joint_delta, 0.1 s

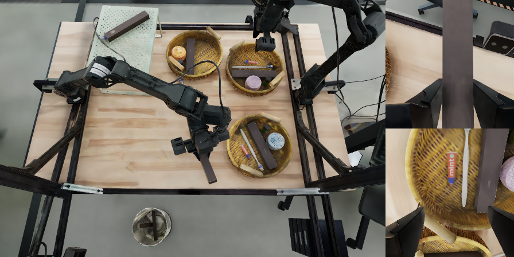R joints -44 86 67 -67 -5 136, 179 -256 133, -1 13 -99, -100 2 2, 63. L joints -19 141 123 -48 30 46, -260 -47 86, -59 -18 -79, -32 95 2, 27. Camera -438 -11 854, 34 0 -94, 0 -100 0

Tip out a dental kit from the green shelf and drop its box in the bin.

L494509525481490498495
